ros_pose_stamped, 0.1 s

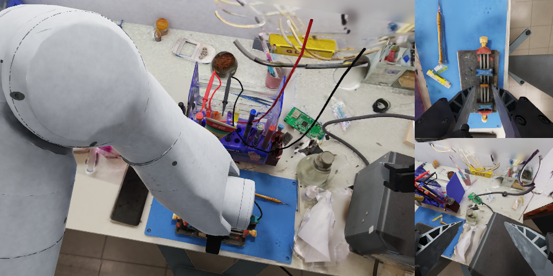R 352 -305 264, 54 13 -83, 25 -97 1, 82. L 223 4 46, 0 0 -100, -100 1 0, 32. Camera 121 2 790, 38 7 -92, 18 -98 0
right_pose: {position: {x: 0.3525, y: -0.3053, z: 0.2640}, orientation: {x: -0.949, y: -0.123, z: -0.289, w: 0.032}}
right_gripper: {position: 0.0822}
left_pose: {position: {x: 0.2228, y: 0.0042, z: 0.0457}, orientation: {x: -0.705, y: 0.710, z: -0.002, w: 0.001}}
left_gripper: {position: 0.0319}

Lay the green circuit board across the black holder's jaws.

left_pose: {position: {x: 0.2225, y: 0.0051, z: 0.0551}, orientation: {x: -0.705, y: 0.709, z: -0.001, w: 0.001}}
left_gripper: {position: 0.0324}
